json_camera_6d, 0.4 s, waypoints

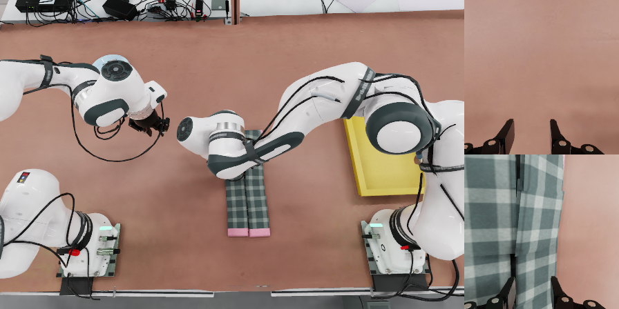R 51 44 1018, 50 31 81, 87 -21 -45, 40. L -272 -78 995, 2 35 94, 100 -1 -2, 40. Camera 1028, -2 -36 -93
{"right": {"position": [0.051, 0.044, 1.018], "rotation": [-0.031, -0.927, 0.373, 0.865, -0.212, -0.454], "gripper": 0.040}, "left": {"position": [-0.272, -0.078, 0.995], "rotation": [0.000, -0.935, 0.354, 1.000, -0.008, -0.021], "gripper": 0.040}}

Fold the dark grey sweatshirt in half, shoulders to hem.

{"right": {"position": [0.054, 0.033, 1.023], "rotation": [-0.032, -0.934, 0.357, 0.852, -0.212, -0.479], "gripper": 0.040}, "left": {"position": [-0.272, -0.078, 0.995], "rotation": [-0.001, -0.935, 0.353, 1.000, -0.008, -0.021], "gripper": 0.040}}
